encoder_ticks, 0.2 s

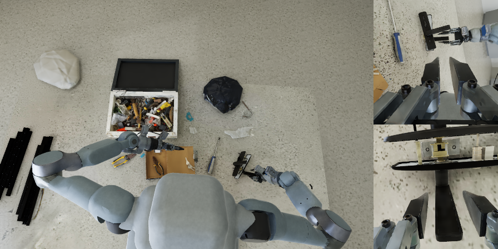R joints -77 22 -5 77 23 5 -35, 228 -401 63, 18 44 -88, 86 -50 -7, 43. L joints 10 -23 67 -105 -108 26 23, 307 41 309, 1 -89 -46, -26 -45 86, 12. Camera 60 12 1502, 31 1 -95, 6 -100 1
1168,2302,1986,2928,2310,2108,1649,43,2163,1783,2813,854,819,2342,2310,12

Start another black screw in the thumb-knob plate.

1108,2207,2008,3000,2375,2112,1669,44,2163,1783,2813,854,819,2342,2310,12
